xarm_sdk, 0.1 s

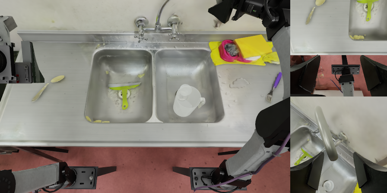R 557 -252 484, 71 67 -21, 68 -74 -5, 63. L 276 338 469, 46 0 -89, 1 -100 0, 87. Camera 55 -5 870, 38 0 -92, 1 -100 0
right.set_servo_cartesian([556.6, -252.3, 483.7, -167.0, -77.7, 29.8])
right.set_gripper_position(616)
left.set_servo_cartesian([275.6, 338.4, 468.7, 179.8, -27.5, 0.4])
left.set_gripper_position(850)

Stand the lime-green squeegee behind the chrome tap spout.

right.set_servo_cartesian([506.7, -274.9, 491.8, -169.1, -77.8, 31.9])
right.set_gripper_position(608)
